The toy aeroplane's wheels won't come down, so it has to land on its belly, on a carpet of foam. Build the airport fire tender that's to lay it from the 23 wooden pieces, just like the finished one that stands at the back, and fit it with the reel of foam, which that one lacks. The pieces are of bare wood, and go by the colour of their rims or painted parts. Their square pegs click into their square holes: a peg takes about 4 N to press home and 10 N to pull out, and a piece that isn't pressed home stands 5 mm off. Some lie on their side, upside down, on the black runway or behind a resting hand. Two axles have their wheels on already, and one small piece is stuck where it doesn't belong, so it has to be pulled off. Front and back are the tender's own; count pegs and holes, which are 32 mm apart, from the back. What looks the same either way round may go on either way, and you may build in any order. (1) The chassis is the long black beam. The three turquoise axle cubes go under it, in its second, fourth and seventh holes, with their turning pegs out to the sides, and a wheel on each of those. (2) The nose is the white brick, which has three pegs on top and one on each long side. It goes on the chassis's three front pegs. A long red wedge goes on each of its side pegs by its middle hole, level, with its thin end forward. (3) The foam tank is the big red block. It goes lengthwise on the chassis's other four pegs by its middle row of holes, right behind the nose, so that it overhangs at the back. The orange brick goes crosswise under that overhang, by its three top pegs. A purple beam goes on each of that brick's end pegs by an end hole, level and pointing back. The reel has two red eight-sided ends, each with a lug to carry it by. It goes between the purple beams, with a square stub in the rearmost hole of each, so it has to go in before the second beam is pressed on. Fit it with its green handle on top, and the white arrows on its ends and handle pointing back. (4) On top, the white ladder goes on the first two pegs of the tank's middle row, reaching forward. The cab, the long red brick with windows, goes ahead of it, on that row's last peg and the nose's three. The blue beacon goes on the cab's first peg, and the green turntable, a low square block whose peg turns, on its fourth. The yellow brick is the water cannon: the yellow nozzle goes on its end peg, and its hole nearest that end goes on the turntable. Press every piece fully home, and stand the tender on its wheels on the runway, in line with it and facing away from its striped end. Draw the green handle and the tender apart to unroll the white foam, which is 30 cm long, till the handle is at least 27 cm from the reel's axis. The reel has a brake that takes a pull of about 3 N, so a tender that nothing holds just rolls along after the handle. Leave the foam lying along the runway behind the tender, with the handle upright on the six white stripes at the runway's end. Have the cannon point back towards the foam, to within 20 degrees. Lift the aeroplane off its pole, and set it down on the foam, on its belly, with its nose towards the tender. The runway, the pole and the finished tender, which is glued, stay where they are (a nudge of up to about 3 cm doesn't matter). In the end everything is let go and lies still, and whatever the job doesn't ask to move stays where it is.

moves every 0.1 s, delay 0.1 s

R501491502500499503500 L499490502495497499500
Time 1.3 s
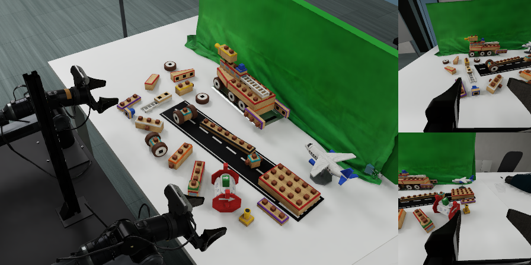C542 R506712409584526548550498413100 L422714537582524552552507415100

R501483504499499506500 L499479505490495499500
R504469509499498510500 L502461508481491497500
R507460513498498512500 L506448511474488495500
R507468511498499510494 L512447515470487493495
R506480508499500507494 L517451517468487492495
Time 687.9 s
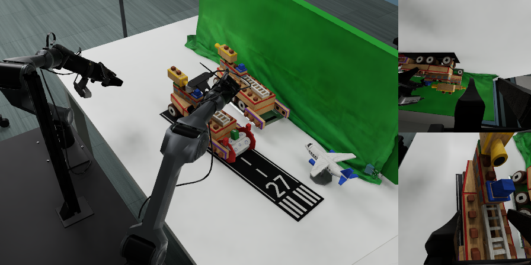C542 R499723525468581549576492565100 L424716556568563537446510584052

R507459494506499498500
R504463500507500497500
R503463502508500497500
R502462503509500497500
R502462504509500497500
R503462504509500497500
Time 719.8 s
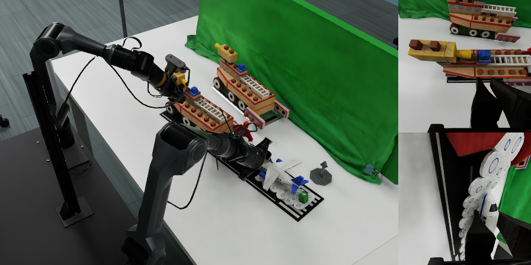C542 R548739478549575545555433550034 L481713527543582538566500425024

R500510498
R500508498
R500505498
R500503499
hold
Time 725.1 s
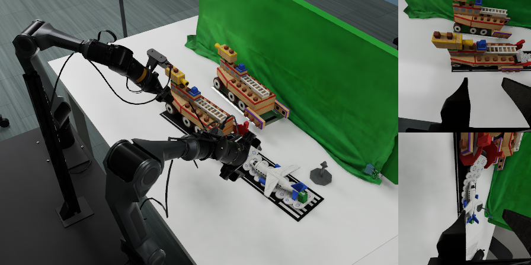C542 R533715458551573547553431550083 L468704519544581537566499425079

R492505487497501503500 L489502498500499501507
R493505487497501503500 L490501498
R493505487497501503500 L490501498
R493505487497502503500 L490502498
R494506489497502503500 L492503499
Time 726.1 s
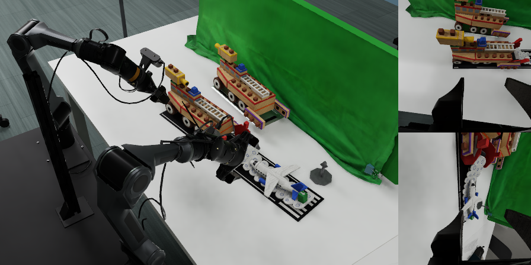C542 R530712455551573546553432550090 L464702517545581537566498425089

R498508495498500502500 L498504501
R499505496 L499502501
R500502498
hold
hold
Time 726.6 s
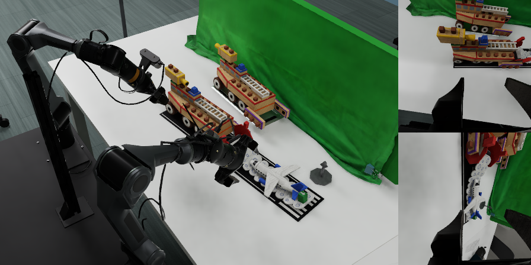C542 R529714453549575544554434552090 L463703517544582537567499425089

hold
hold
hold
hold
hold
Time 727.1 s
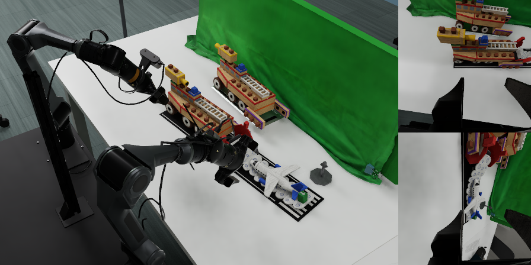C542 R529714453549575544554434552090 L463703518544582538567499425089

hold
hold
hold
hold
hold
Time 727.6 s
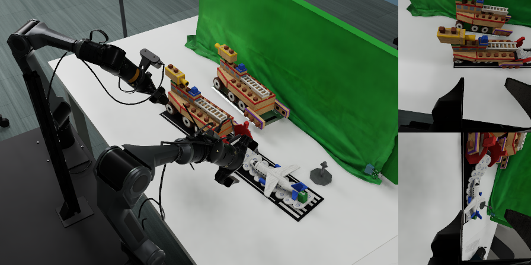C542 R529714453549575544554434552090 L463703518544582538567499425089

hold
hold
hold
hold
hold
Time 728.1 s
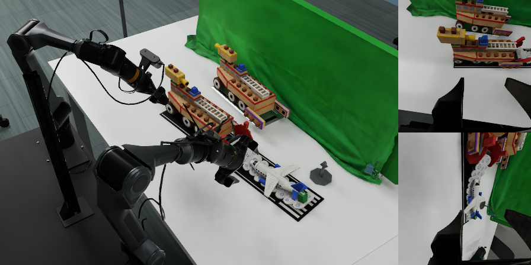C542 R529714453549575544554434552090 L463703518544582538567499425089

done
